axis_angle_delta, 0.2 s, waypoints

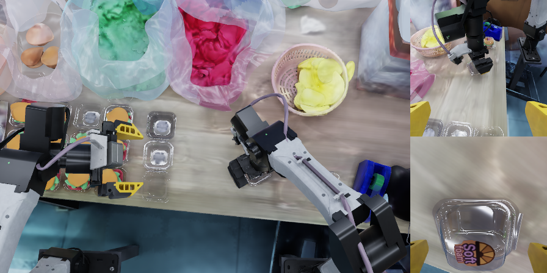R 262 -138 49, -5 -3 -100, 50 -87 0, 93. L 234 133 257, 7 -92 -38, -100 -8 1, 90. Camera 107 -8 953, 25 1 -97, 3 -100 0

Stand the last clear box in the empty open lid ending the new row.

right position: 0.5 0.4 3.6; rotation: 0.27 -0.36 0.89 5.5; gripper: 9.4
left position: 0.0 0.0 0.0; gripper: 9.0
